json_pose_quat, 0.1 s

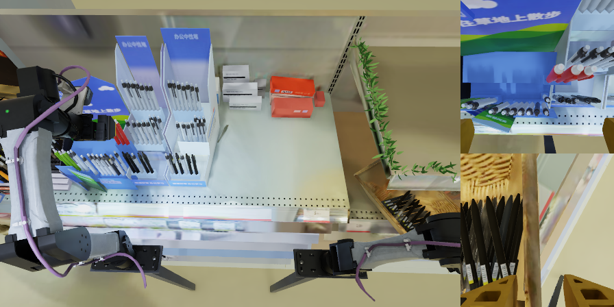R 74 -689 83, 45 -35 -82, -84 -47 -26, 29. L 275 360 422, 46 1 -89, 1 -100 0, 93. Camera -121 -28 1033, 48 3 -88, 3 -100 -2
{"right": {"position": [0.074, -0.689, 0.083], "rotation": [0.025, 0.804, -0.515, 0.297], "gripper": 0.029}, "left": {"position": [0.275, 0.360, 0.422], "rotation": [0.001, -0.972, -0.007, -0.236], "gripper": 0.093}}

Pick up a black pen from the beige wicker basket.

{"right": {"position": [0.062, -0.674, 0.109], "rotation": [0.016, 0.807, -0.512, 0.294], "gripper": 0.030}}
